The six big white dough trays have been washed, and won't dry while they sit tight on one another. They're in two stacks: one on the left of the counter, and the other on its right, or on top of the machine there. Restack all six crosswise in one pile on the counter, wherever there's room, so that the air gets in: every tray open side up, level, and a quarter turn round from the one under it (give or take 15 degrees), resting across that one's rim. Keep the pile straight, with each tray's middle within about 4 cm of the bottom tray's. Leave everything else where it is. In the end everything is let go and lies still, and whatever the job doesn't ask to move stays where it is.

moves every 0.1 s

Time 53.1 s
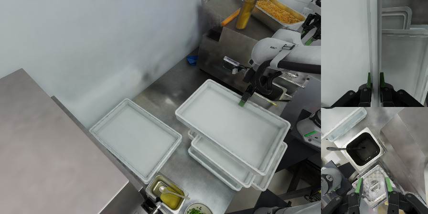C554 R669626437475597494477500597045e785615404 L599674376477593472563536569016e611568283

L564515487501499501490
L546523491
L532531494
L517532497
L508533500
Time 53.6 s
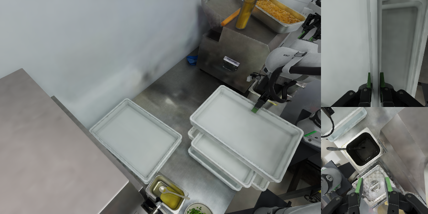C554 R669626437475597494477500597045e785615404 L614683372477594473563535569016e614567283

L504527502
L502522504
L501513505
L500507505
L499503505
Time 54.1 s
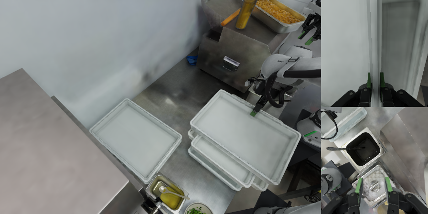C554 R669626437475597494477500597045e785615404 L615689372478594473563535569016e613568285

L499502505
L499502505
L499502505
L499502504
L500502504
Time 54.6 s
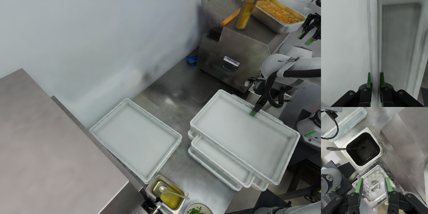C554 R669626437475597494477500597045e785615404 L614689372477594473562535570016e613569286

L501501504
L502500504
L502499503
L502499501
hold
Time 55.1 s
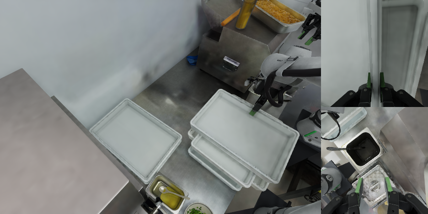C554 R669626437475597494477500597045e785615404 L615690374477594473561535571016e613569287

L500499498
L499499498
L499499498
L499500498
L499502498
L499502498499501500529
L499502498499501500529
L500502498499501500528
